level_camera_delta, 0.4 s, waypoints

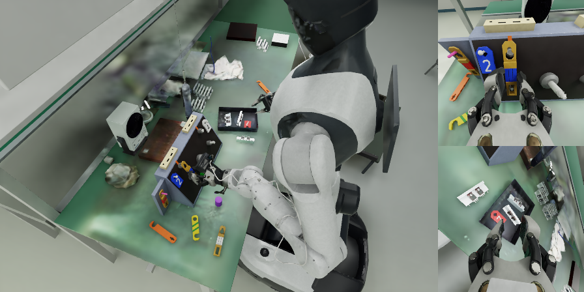R 184 867 924, -82 57 -8, -45 -55 70, 35. L -107 849 528, -90 28 34, 36 1 93, 23. Camera 995, 0 79 62, 100 0 0

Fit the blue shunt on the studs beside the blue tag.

R500500500500500500501 L495502502500500500477
